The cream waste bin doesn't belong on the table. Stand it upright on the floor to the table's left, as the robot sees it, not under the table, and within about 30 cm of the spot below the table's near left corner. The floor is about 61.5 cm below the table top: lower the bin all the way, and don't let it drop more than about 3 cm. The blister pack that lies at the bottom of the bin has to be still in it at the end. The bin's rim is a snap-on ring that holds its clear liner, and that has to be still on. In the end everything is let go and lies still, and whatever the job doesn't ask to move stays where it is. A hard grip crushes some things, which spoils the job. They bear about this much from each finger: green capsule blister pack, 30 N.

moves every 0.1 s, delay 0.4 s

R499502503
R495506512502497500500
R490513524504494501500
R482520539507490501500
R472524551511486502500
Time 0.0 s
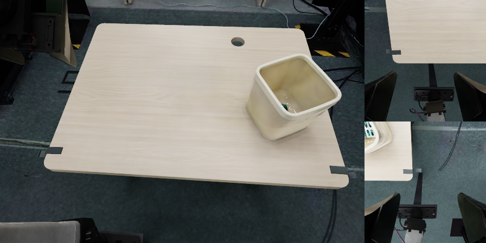C560 R621566303504589546600498495087 L443566316501587550600503493087

R464527559514483503500
R458529561516481504500
R453529560518480504500
R451527556519480504500
R451523550519481504500
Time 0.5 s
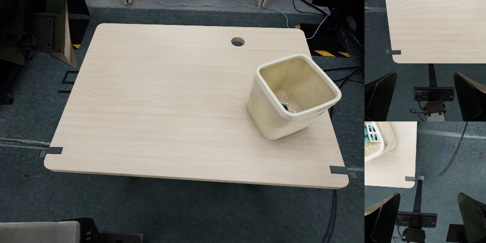C560 R616575311499588547600499504087 L443566316501587550600503493087

R454517543518483504500
R461511535516486504500
R471504527513489504500
R482497520510493503500
R488494514507495502500
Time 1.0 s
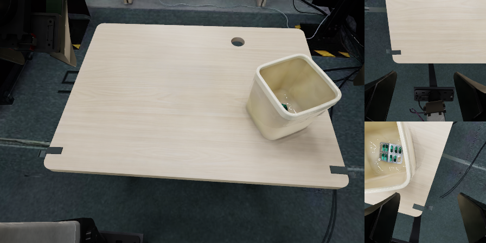C560 R600591327484581556597501526087 L443566316501587550600503493087

R490495510505496502500
R490496507504496501500
R491497506503496501500
R491498505503496501500
R493499504502497501500
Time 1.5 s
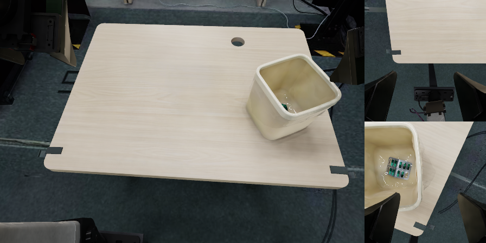C560 R593594334478575562594501533087 L443566316501587550600503493087

R496499503
R498500501
hold
hold
hold
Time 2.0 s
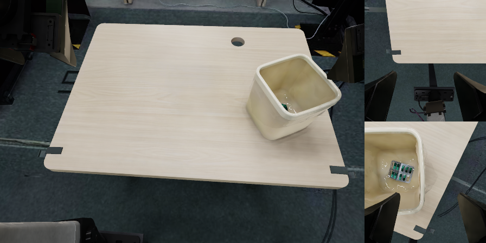C560 R591594335476574563594500535087 L443566316501587550600503493087

R495510506
R490519512500499500500
R489528514
R493529513
R497523511
R500510510503502500500
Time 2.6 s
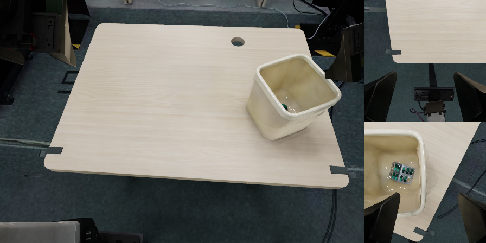C560 R591594336475573564593500536087 L443566316501587550600503493087

R500507509503503500500
R501507508502503500500
R501510507501503500500
R502512505500503500500
R502510504500503500500
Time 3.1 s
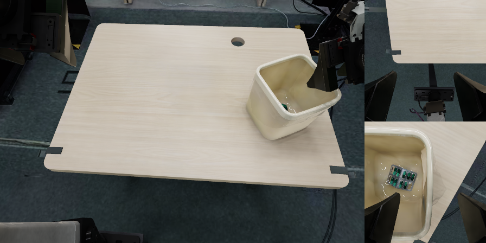C560 R587605339473574561592501540087 L443566316501587550600503493087

R502508504500503500500
R502508505500503500500
R502509504500503500500
R502507502500503500500
R502505501500503500500
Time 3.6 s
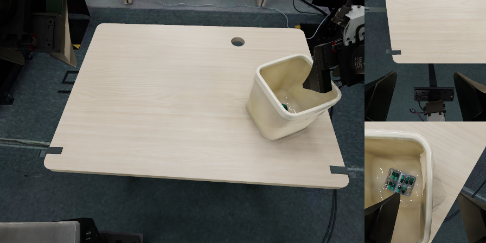C560 R586608341472573562592501540087 L443566316501587550600503493087

R502501502500503500500
R502501502500503500500
R503501501499503500500
R503501501499503500500
R503501501499503500500
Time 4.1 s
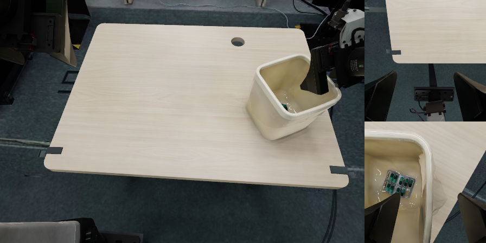C560 R586611342472573563592500540087 L443566316501587550600503493087

R503500501499503500500
R502499500
R502499500
R502499500
R502499500
hold
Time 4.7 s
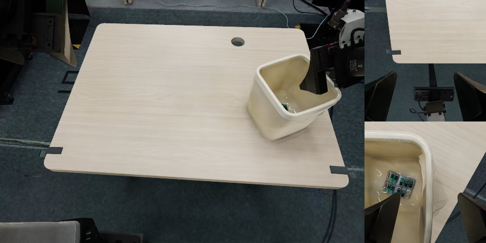C560 R586611342472573563592501539087 L443566316501587550600503493087

hold
hold
R500499500500500500460
R500498500500500500460
R500499500500500500460
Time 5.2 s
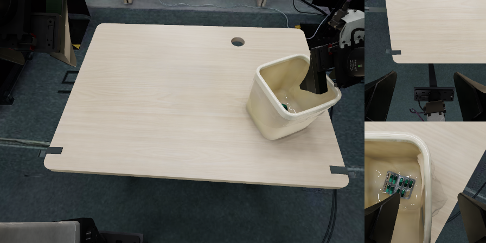C560 R586611342473573563593501538087 L443566316501587550600503493087

R500499500500500500460
R500499500500500500460
R500499500500500500479
R500499500500500500492
R500499500500500500493
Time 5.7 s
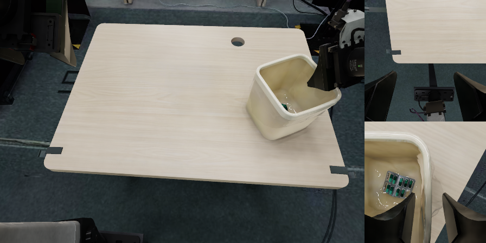C560 R586611342473573563593501538031 L443566316501587550600503493087

R500499500500500500493
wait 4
R496486494 L504504502499497500500
R492473488 L508508504498495500500
R478469487 L510511506497493499500
R465466488 L511513507497491499500
R459466491504500502493 L508512508498490499500
R458473496505501502493 L507513509498490500500
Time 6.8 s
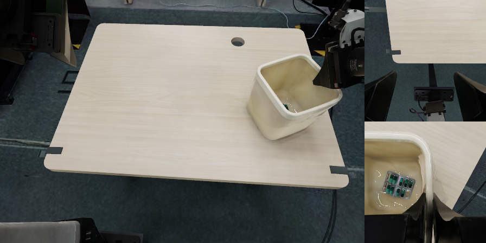C560 R586611342474573563593501537008 L443566316501587550600503493087

R460479500505502502493 L507512509498490500500
R459483504504503502493 L507512510498490500500
R472488506503503502493 L504509508498492500500
R471494507502504502493 L504510507498492500500
R469498506501504501493 L505511507498492500500
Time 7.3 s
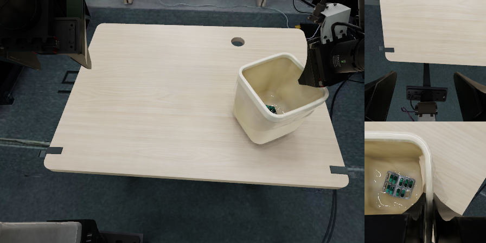C560 R572605338473576560591500541008 L448570317499588547600502499087

R459497507502503501493 L508512508498492500500
R467495506502502502493 L505510507498493500500
R469494506502502503493 L505510507498492500500
R469494507502503502493 L505511507498492500500
R459494508503503502493 L508513507498491500500
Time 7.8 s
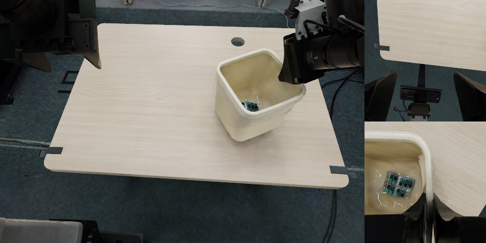C560 R558603339474575561592499540008 L451573319496590544600502506087

R466496505502502502493 L505511506498493500500
R467497504502502502493 L505511506498492501500
R468496506502503501493 L505511507498492501500
R460495509502503501493 L508513507497491501500
R468496505502502502493 L505512506497493500500
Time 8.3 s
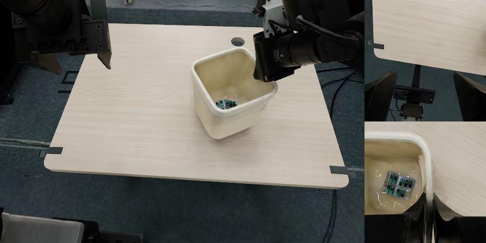C560 R543603340473574561591499541008 L454576321494591542599501512087

R468497503501502502493 L505512506497492500500
R469498503501503501493 L505512506498492501500
R460496508502503501493 L507513506498491501500
R457501505502502502493 L509515507497491501500
R462506502 L508515507497490501500
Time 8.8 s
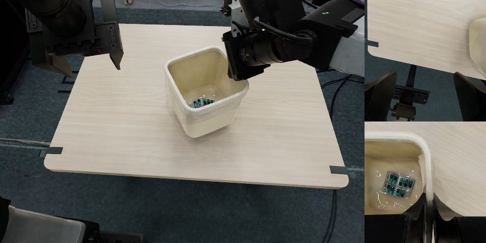C560 R529603341473574561591499541008 L457578323491592539598501518087

R471509502 L507514507497491501500
R483505503 L504510505498492501500
R489506504501503500493 L504509505498493501500
R491506503 L504509505498493501500
R489507504502502501493 L505510505498493501500
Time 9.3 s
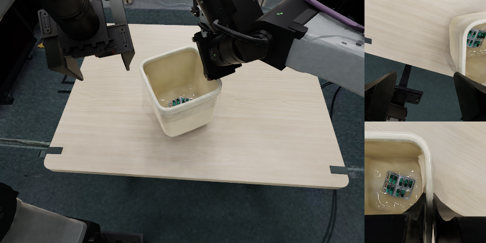C560 R514604343472574562591499542008 L461582324489593536597502525087

R488509503 L505509505498493501500
R488507503502501502493 L503507504499494501500
R489504505503501503493 L503507504499494501500
R489503506503501503493 L504507505499494501500
R489505506504501503493 L505508505498494501500
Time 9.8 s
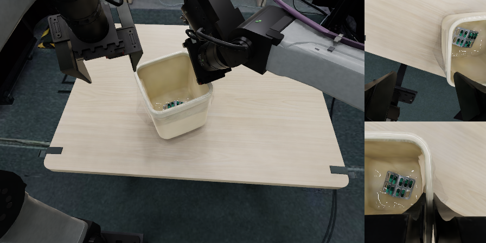C560 R511608343475575561591498540008 L463585326487594533595502531087

R489506506504501503493 L505509505498494501500
R489506506504501503493 L503505504499495502500
R490505506503501503493 L501502503500496502500
R492505506503501503493 L499500503500497502500
R492505505503501503493 L498500503500497502500
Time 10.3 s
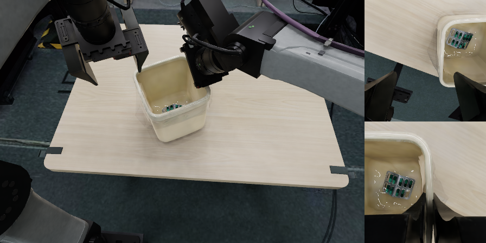C560 R510610342475576560592498540008 L466587327486594530594502535087

R493505505503501503493 L498500503
R494505504502501502493 L499500502
R495504503 L499499502
R497502502 L499498501
L499498500
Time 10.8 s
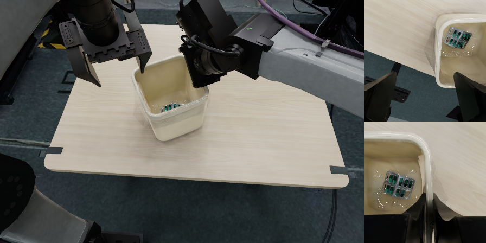C560 R509610343474575561592499540008 L466588327485594529593503537087

hold
L500501497
L500501497
L500501498
hold
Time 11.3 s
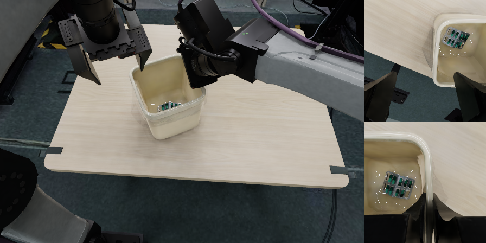C560 R507611344474573563592499539008 L466588328483594530592504539087

hold
R500501500500500500540 L508514499500501500500
R500501500500500500540 L515526499500502499500
R501501499500500499540 L513526498
R504491493499500499540 L512529501
R507479488499500498536 L511530505505500498500
R508476487499500498518 L510528503504500498500
R514464482 L508521503506500498500
R520450479 L505514506508499497500
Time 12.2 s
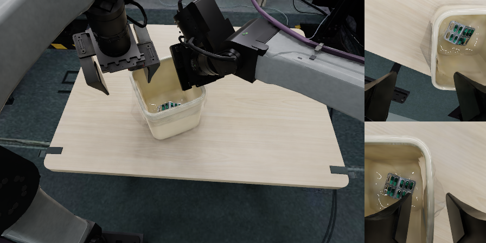C560 R506611344473572564592500539060 L469595326483595526593507536087

R525438476 L503516504507499498500
R522440480502500502500 L502509504506499498500
R524445479 L502504504506499498500
R525459478 L501501504506499498500
R526469477 L501503501505500498500
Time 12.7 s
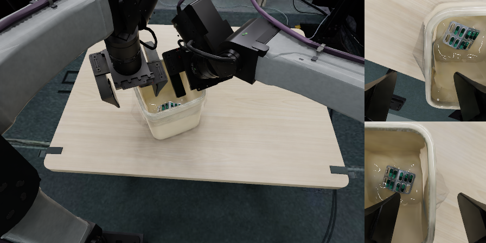C560 R508610340475575561592499539087 L472607325483596524593508536087

R526474477498500497500 L500503500505500499500
R524475479 L500501500505500499500
R522477482 L500499501505500499500
R520478483 L500497501505500498500
R520479484 L500496500505500498500
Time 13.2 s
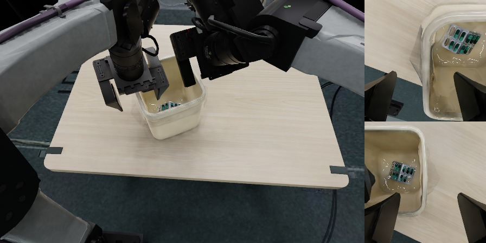C560 R512596336473572564592500539087 L472611326483595525593507537087

R520480484 L500496500504500499500
R520479483 L500495500504500499500
R520478484 L500496500504500499500
R519479485 L500496499503500499500
R518482486 L500498500
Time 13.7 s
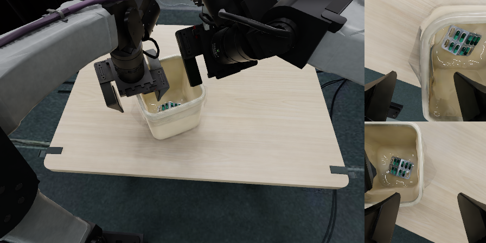C560 R515592334473573563592500539087 L472613326483595526593506537087

R516484487
R516486488
R515485488
R515485489
R513485490
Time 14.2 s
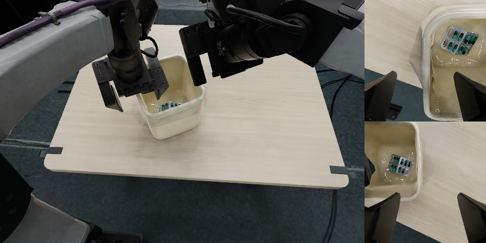C560 R517590332473573563592500539087 L472611326484594529593504537087

R509490494
R505498497
R502505500
R501507501
R499505502
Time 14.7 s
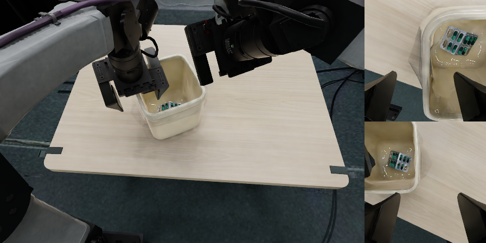C560 R519587330473573563592500539087 L472611326484594530593504537087

R499504502
R499504502
R499504502
R499504502
R499504502
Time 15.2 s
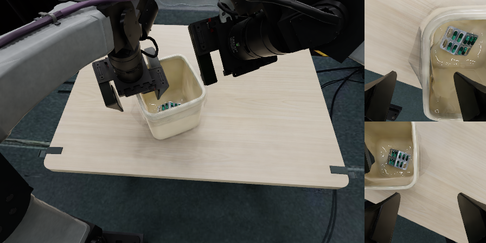C560 R521585329474573563592500539087 L472611326484594530593504537087

R499504502
R499504502
R499503502
R499503502
R499503502
R499502502
R499501502
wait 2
R499498501
R499498501 L500500500500500500460
R499498501 L500500499500500500460
R499498501 L500500499500500500460
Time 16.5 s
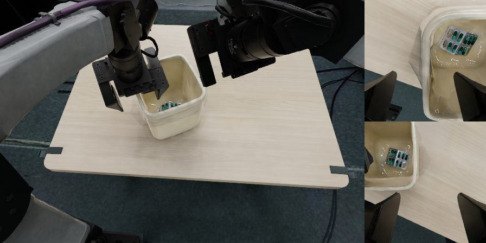C560 R520587329474574562592499539087 L472611326484594530593504537087

R499498500 L500500500500500500460
R499498500 L500500500500500500460
L500500500500500500479
L500500500500500500493
R499498501 L500499500500500500493
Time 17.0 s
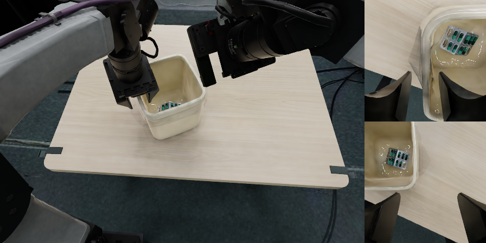C560 R520587329474574562592499539087 L472611326484594529593504537031

L500500500500500500493
R499498501
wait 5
L494484498
L488469496
L476464492501496500493
L466461490502492499493
L467468489503492499493
L466474486503492499493
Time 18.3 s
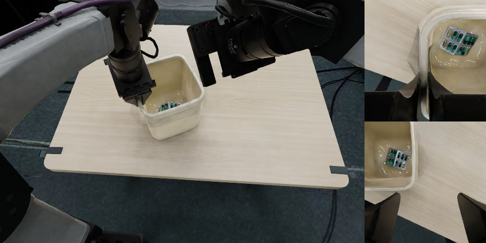C560 R520587329474574562592499539087 L472611326484594529593504537008

L465480485503492499493
L459485483502490499493
L466490483501492499493
L468493482500493499493
L467493482501493499493
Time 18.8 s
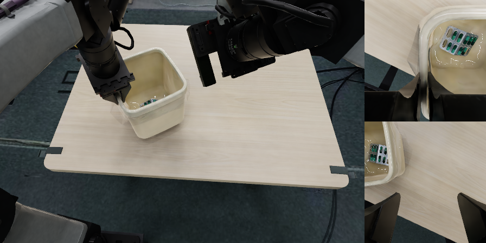C560 R520587329474574562592499539087 L461604323480594527588505548008

L461493480501491499493
L469492484502494499493
L471492485502494499493
L469493484502494499493
L463493482501492498493
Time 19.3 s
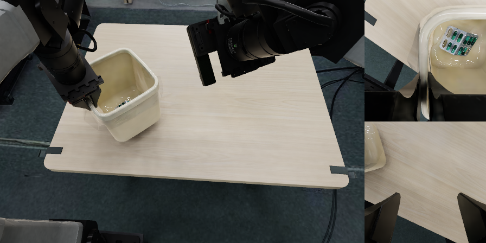C560 R520586329474573563592499539087 L446603317475594523578505562008

L471493485502494498493
L473492486502495498493
L472493486503495498493
L466493484503493498493
L472493487503494499493
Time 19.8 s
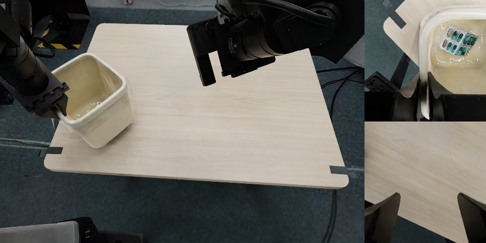C560 R520586329474573563592499539087 L432602312471594518568507573008

L473493489504495499493
L470493490504495499493
L463493489504493499493
L468492493505494500493
L467492497505495500493
